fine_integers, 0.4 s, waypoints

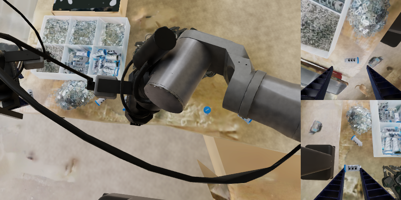R 304 -37 46, -6 55 -83, 100 4 -4, 35. L 317 241 46, -5 0 -100, -90 -42 4, 77. Camera 173 -202 715, 21 16 -97, 11 -98 -14
30369,-3750,4555,-18417,-19020,-5107,3468,31668,24115,4622,26301,-16713,-612,7660

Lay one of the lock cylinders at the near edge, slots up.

30255,-2980,2812,-17890,-18149,-5961,2280,31659,24095,4622,26303,-16730,-614,7600
